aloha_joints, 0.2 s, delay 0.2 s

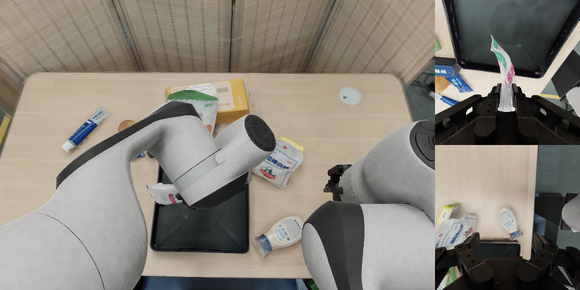R joints 1 -40 1 -154 -1 113 45, 329 -244 293, -2 -3 -100, -100 -4 2, 85. L joints -28 3 -7 -132 23 112 -13, 390 79 173, -9 48 -87, -98 -19 0, 17. Camera 217 -17 877, 39 2 -92, 4 -100 0
[-0.481, 0.059, -0.118, -2.307, 0.393, 1.957, -0.224, 0.19, 0.019, -0.692, 0.019, -2.690, -0.017, 1.980, 0.784, 1.00]

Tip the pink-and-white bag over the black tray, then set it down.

[-0.371, -0.167, 0.045, -2.539, 0.250, 2.252, 0.118, 0.00, 0.019, -0.692, 0.019, -2.690, -0.017, 1.980, 0.784, 1.00]
